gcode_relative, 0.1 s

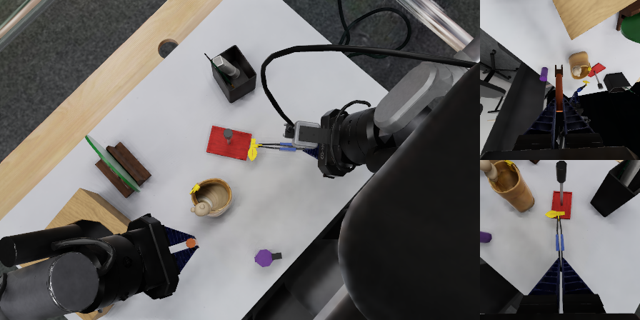R 199 -160 62, 40 30 -87, 61 -79 1, 7. L 232 122 189, -24 -46 -86, 89 -46 -1, 15. Camera 176 60 995, 11 -12 -99, -74 -68 0

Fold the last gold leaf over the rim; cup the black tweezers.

T1 G91 G1 X2.1 Y2.3 Z11.3 A-0.2 B0.2 C5.1 S0.0
T2 G91 G1 X3.8 Y-7.2 Z6.9 A-0.1 B-0.4 C6.3 S0.0
